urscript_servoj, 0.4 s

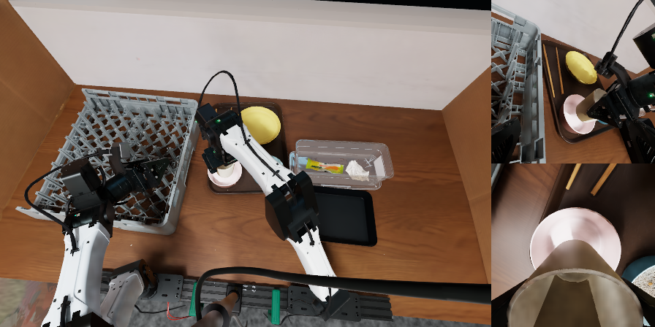R joints 42 135 127 -74 2 8, 374 71 121, 11 7 -99, 55 -84 0, 72. L joints 24 56 32 -9 52 -12, 303 246 229, 81 -48 -34, -22 -79 58, 91. Camera 4 -24 849, 46 3 -89, 8 -100 1
servoj([0.7326, 2.3611, 2.2241, -1.2970, 0.0276, 0.1318]) # right
rq_move(54) # right
servoj([0.4245, 0.9829, 0.5566, -0.1553, 0.9075, -0.2042]) # left
rq_move(0) # left

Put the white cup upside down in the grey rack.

servoj([0.6454, 1.8398, 1.5608, -0.7836, -0.1613, -0.0544]) # right
rq_move(67) # right
servoj([0.3709, 1.0170, 0.6042, -0.1920, 0.9634, -0.2811]) # left
